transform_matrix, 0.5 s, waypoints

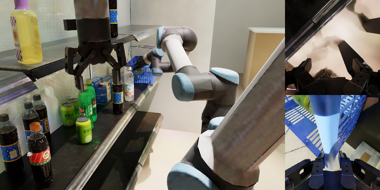R 616 -1003 148, 74 -44 -51, -5 72 -70, 26. L 326 252 407, -4 2 -100, -67 -75 1, 85. Camera 77 765 584, 25 -91 -34, -97 -26 0
right matrix: -0.668 -0.053 0.742 0.616 -0.543 0.717 -0.438 -1.003 -0.508 -0.695 -0.508 0.148; gripper: 0.026
left matrix: 0.745 -0.666 -0.042 0.326 -0.666 -0.746 0.018 0.252 -0.043 0.014 -0.999 0.407; gripper: 0.085

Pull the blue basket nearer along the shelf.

right matrix: -0.592 -0.159 0.790 0.575 -0.630 0.703 -0.330 -0.984 -0.503 -0.693 -0.516 0.147; gripper: 0.000
left matrix: 0.745 -0.666 -0.042 0.326 -0.666 -0.746 0.018 0.252 -0.044 0.014 -0.999 0.407
